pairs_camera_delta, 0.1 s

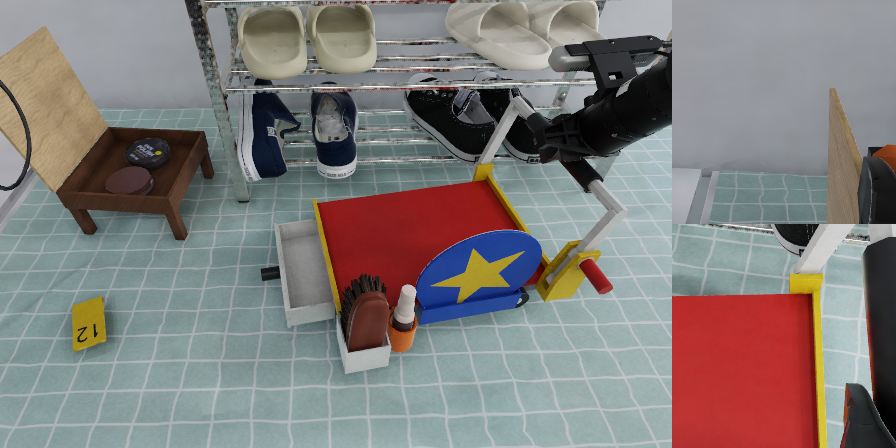R 287 -94 550, -10 16 98, 98 -14 12, 25. L -457 -197 526, 10 -67 73, 99 2 -11, 18. Camera 538, -1 -69 -72

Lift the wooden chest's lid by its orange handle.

R: position x=+0 y=+0 z=+0 rotation rx=+0.1 ry=+0.0 rz=+0.0 grip=+1 | L: position x=-11 y=-1 z=+3 rotation rx=-0.6 ry=+1.9 rz=-1.8 grip=-3
